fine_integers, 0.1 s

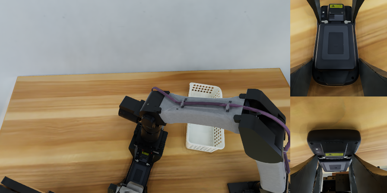R 132 46 32, -19 8 -98, -38 -92 0, 56. L 52 80 18, 88 -38 -29, -40 -92 0, 72. Camera -52 85 725, 52 -8 -85, -8 -100 4
13244,4588,3184,-30278,5988,3195,5633,5232,7991,1789,22917,-4726,17086,7160

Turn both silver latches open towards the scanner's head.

13245,4587,3177,-30270,5985,3213,5616,5151,8189,1424,23219,-4792,16772,3019
